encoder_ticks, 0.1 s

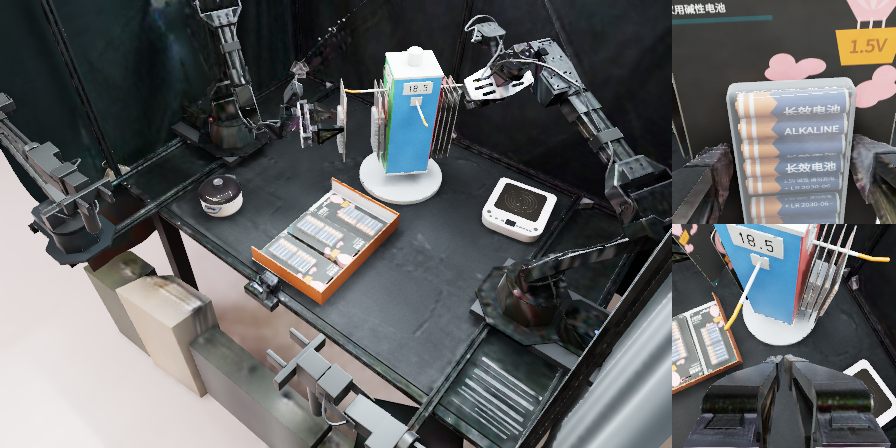R joints -27 -31 14 2 71 0, 131 -190 355, 23 55 -81, 92 -40 -1, 0. L joints -22 -1 58 107 78 -145, 71 126 199, 73 -68 -2, -68 -73 -4, 50. Camera -758 -557 963, 53 44 -73, 64 -77 0
1744,1691,2209,2065,2853,2044,0,1792,2032,2711,3261,2930,399,50

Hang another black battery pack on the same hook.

1744,1691,2209,2065,2853,2044,0,1827,2052,2694,3295,2917,382,37
